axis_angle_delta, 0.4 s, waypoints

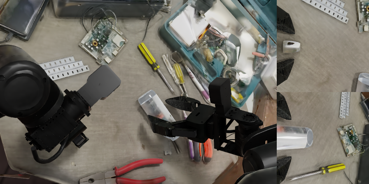R 309 -195 23, 44 43 -79, 53 -83 -16, 80. L 278 38 16, 15 -29 -94, -77 -63 7, 58. Camera 149 213 733, 25 -44 -86, -11 -90 43

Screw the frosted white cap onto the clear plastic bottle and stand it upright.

right position: 0.0 0.1 -0.1; rotation: 0.96 0.29 0.03 0.6; gripper: 4.0
left position: 0.0 0.0 0.0; gripper: 1.8
